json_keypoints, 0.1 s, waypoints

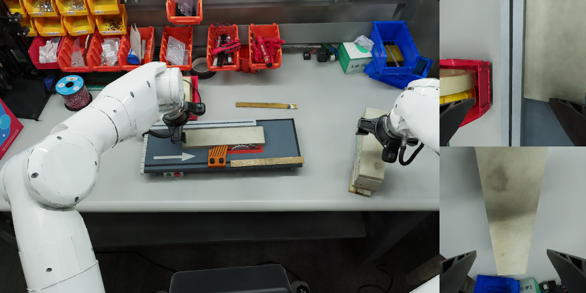R 504 -429 131, 43 -16 -89, 35 94 0, 80. L 623 112 86, 37 -4 -93, -93 2 -37, 81. Camera -19 0 874, 57 0 -82, -5 -100 -4
{"right": {"points": [453.0, -409.5, 237.9, 486.7, -475.4, 131.1, 521.7, -382.1, 131.0]}, "left": {"points": [578.4, 117.4, 197.0, 575.7, 113.3, 66.9, 669.6, 111.3, 104.3]}}

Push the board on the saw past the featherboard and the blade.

{"right": {"points": [453.4, -409.3, 238.3, 486.3, -475.8, 131.3, 521.7, -381.0, 131.1]}, "left": {"points": [577.4, 68.3, 197.7, 572.7, 63.8, 67.6, 667.2, 60.9, 103.6]}}
